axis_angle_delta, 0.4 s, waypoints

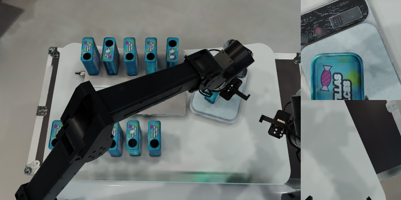R 197 -306 174, 39 -17 -91, -40 -92 0, 44. L 339 -152 136, 36 -28 -89, -61 -79 0, 35. Camera 0 1 872, 36 5 -93, 3 -100 -4

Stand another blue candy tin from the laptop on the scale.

right position: 0.1 -3.0 0.1; rotation: 0.12 0.44 0.89 1.4; gripper: 4.3
left position: 0.1 -0.3 -1.6; rotation: 0.61 -0.60 -0.52 0.9; gripper: 2.3
